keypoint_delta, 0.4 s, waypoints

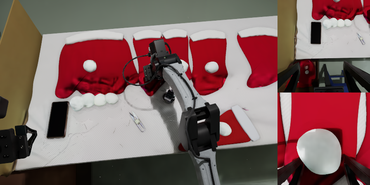R 73 718 458, -8 91 41, 98 0 18, 72. L -301 428 98, -4 88 48, 99 -2 11, 80. Camera 748, -1 89 45, 100 1 0

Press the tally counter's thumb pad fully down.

R510402443543501523510510455 L500500500496500500505500501
